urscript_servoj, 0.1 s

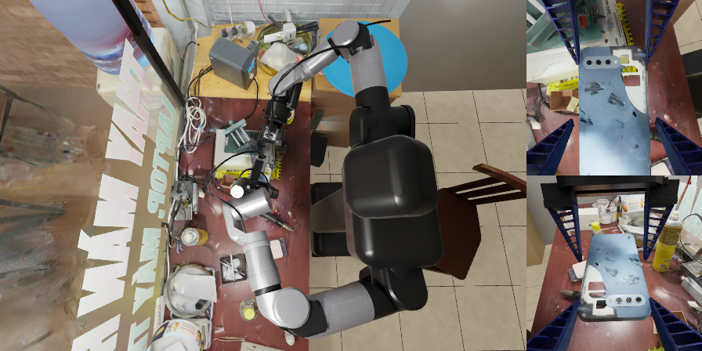R joints -12 -91 35 -109 11 -44 -25, 317 -180 253, 26 91 -32, 96 -27 1, 77. L joints -106 38 -85 -89 115 56 125, 336 -106 260, -11 -44 -89, -96 27 -1, 93. Camera 322 78 1220, 0 -22 -98, -100 2 0
servoj([-0.2052, -1.5841, 0.6175, -1.9111, 0.1898, -0.7626, -0.4420]) # right
rq_move(65) # right
servoj([-1.8539, 0.6576, -1.4881, -1.5536, 2.0043, 0.9847, 2.1856]) # left
rq_move(26) # left

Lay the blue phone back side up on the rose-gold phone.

servoj([-0.2052, -1.5840, 0.6182, -1.9110, 0.1898, -0.7630, -0.4410]) # right
rq_move(166) # right
servoj([-1.8490, 0.6538, -1.4917, -1.5468, 2.0069, 0.9875, 2.1895]) # left
rq_move(129) # left
